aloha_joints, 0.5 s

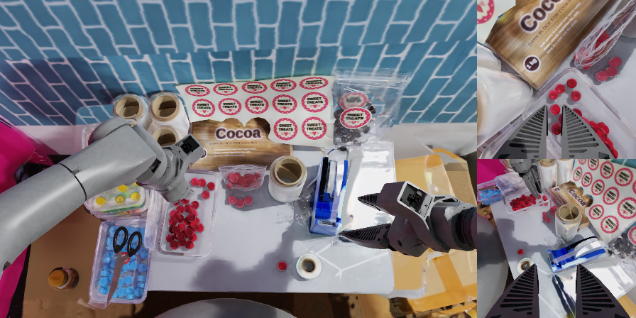R joints -31 -74 -13 -115 26 -55 66, 488 -275 167, 25 44 -86, 87 -50 0, 71. L joints -45 14 123 -60 -96 56 -12, 595 95 33, 13 -7 -99, -74 -67 -4, 26. Base. Camera 314 -74 954, 36 4 -93, 0 -100 -4
[-0.781, 0.246, 2.152, -1.044, -1.677, 0.980, -0.206, 0.22, -0.539, -1.300, -0.227, -2.000, 0.446, -0.964, 1.151, 0.59, 0.000, 0.000, 0.000]

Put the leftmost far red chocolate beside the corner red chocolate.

[-0.759, 0.234, 2.157, -1.019, -1.667, 0.966, -0.213, 0.22, -0.539, -1.300, -0.227, -2.000, 0.446, -0.964, 1.151, 0.60, 0.000, 0.000, 0.000]
